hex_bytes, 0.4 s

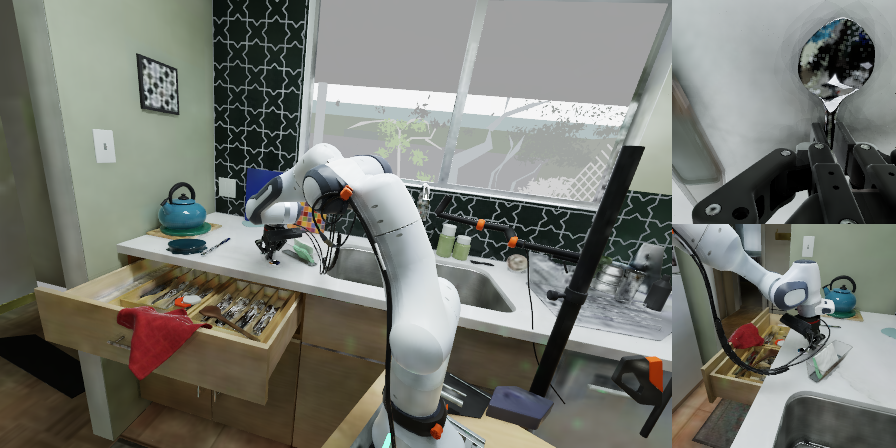R -231 470 1041, -14 97 20, -81 0 -58, 13. Camera 484, 3 27 96, 99 -11 0

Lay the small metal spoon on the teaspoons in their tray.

8008008007FE7FE7F0FF1
